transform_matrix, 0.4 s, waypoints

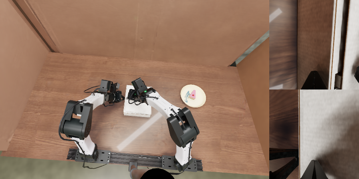R 376 66 88, 27 44 -86, 2 -89 -45, 0. L 371 116 57, 29 -63 -72, 2 -75 66, 0. Camera 17 28 932, 44 2 -90, 8 -100 2
right matrix: 0.963 0.018 0.269 0.376 -0.107 -0.891 0.441 0.066 0.248 -0.454 -0.856 0.088; gripper: 0.000
left matrix: 0.958 0.018 0.285 0.371 0.201 -0.751 -0.629 0.116 0.203 0.660 -0.724 0.057; gripper: 0.000

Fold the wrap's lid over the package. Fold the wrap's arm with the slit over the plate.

right matrix: 0.968 0.010 0.253 0.371 -0.094 -0.914 0.395 0.062 0.235 -0.405 -0.883 0.068
left matrix: 0.961 0.008 0.277 0.369 0.192 -0.742 -0.643 0.114 0.200 0.671 -0.714 0.059
